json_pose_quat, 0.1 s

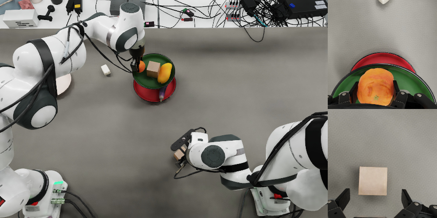R 119 -135 94, 19 10 -98, 62 -78 4, 89. L 568 94 177, -2 1 -100, 96 -27 -2, 60. Camera -55 -1 1053, 39 -3 -92, -3 -100 2
{"right": {"position": [0.119, -0.135, 0.094], "rotation": [0.014, -0.938, -0.330, -0.109], "gripper": 0.089}, "left": {"position": [0.568, 0.094, 0.177], "rotation": [0.008, -0.796, -0.606, 0.004], "gripper": 0.060}}

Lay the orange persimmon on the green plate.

{"right": {"position": [0.124, -0.121, 0.044], "rotation": [0.027, -0.944, -0.318, -0.085]}, "left": {"position": [0.571, 0.083, 0.159], "rotation": [0.001, -0.795, -0.607, 0.002], "gripper": 0.020}}
